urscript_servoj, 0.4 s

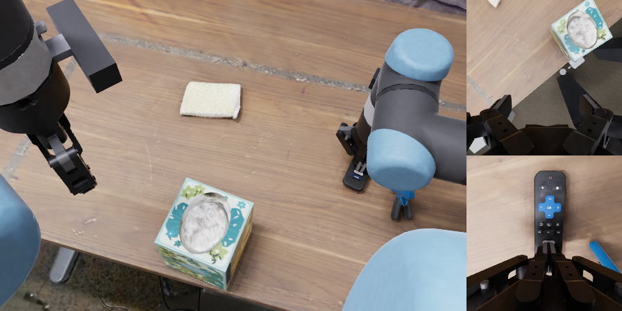R joints -181 -65 107 -132 -90 12, 570 -126 41, 0 0 -100, -23 -97 0, 1. L joints -205 -116 115 -90 -89 17, 338 244 311, 2 0 -100, -66 -75 -2, 85. Camera 150 -2 759, 46 13 -88, 26 -97 0
servoj([-3.1616, -1.1375, 1.8752, -2.3065, -1.5697, 0.2129]) # right
rq_move(251) # right
servoj([-3.5777, -2.0274, 2.0090, -1.5706, -1.5568, 0.2908]) # left
rq_move(0) # left

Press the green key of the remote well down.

servoj([-3.1618, -1.1483, 1.8743, -2.2919, -1.5696, 0.2141]) # right
rq_move(255) # right
